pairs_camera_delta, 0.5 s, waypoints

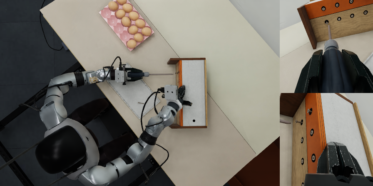R 182 -22 1093, 46 -71 53, 82 11 -57, 0. L 2 -82 1157, 100 -1 4, 0 98 20, 26. Camera 1221, 0 -4 -100

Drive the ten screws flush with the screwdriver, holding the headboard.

R: position x=-6 y=+4 z=+16 rotation rx=-1.8 ry=-2.5 rz=+0.1 | L: position x=+1 y=-4 z=-4 rotation rx=-59.0 ry=+1.3 rz=-4.4 grip=-26
